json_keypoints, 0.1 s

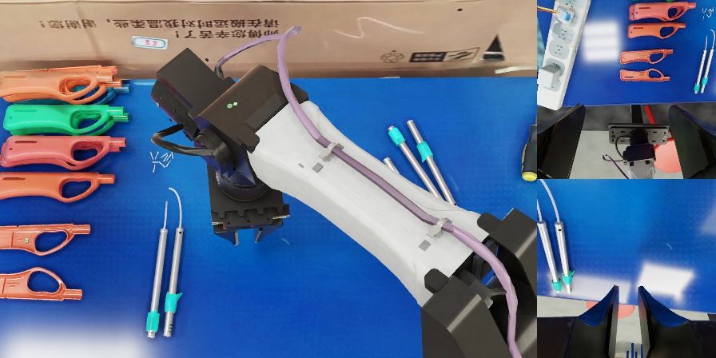R 277 28 73, 5 6 -100, 16 -99 -5, 19. L 273 356 317, 46 1 -89, 1 -100 0, 87. Camera 52 -9 817, 36 2 -93, 5 -100 0
{"right": {"points": [270.3, 20.2, 193.1, 273.6, 47.2, 74.6, 280.0, 8.4, 72.4]}, "left": {"points": [217.6, 355.0, 423.5, 273.4, 302.1, 317.0, 272.7, 409.1, 317.2]}}

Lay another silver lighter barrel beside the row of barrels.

{"right": {"points": [300.4, -44.3, 231.6, 314.8, -5.0, 116.9, 333.8, -46.2, 114.2]}, "left": {"points": [217.4, 354.9, 423.6, 273.3, 301.9, 317.1, 272.5, 408.9, 317.3]}}
